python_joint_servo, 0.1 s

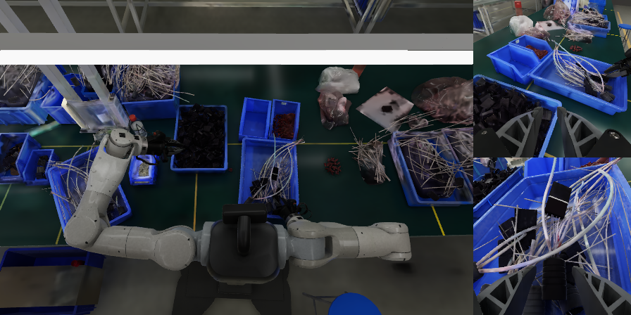R joints -61 0 -10 -140 65 -27 -40, 266 -197 80, 80 25 -55, 14 -96 -23, 43. L joints -23 -7 19 -95 -63 21 -66, 424 245 332, 25 -79 -55, -94 -33 5, 17. Camera -140 41 1283, 47 -3 -88, -3 -100 2
right.servo_j([-1.065, -0.001, -0.171, -2.435, 1.127, -0.479, -0.705])
right.gripper.move(0.043)
left.servo_j([-0.405, -0.119, 0.327, -1.652, -1.100, 0.368, -1.159])
left.gripper.move(0.017)

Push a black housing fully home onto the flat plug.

right.servo_j([-1.051, 0.151, -0.152, -2.494, 1.191, -0.475, -0.590])
right.gripper.move(0.044)
